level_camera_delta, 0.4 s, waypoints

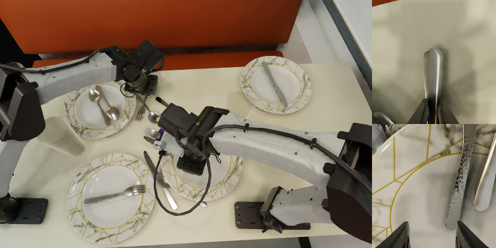R 1 623 182, -15 99 1, 30 4 95, 41. L -151 674 466, 6 94 34, 98 0 -18, 11. Camera 688, -2 90 44, 100 2 0

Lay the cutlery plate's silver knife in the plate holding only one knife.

R524494517505509501501 L503472497499500501489
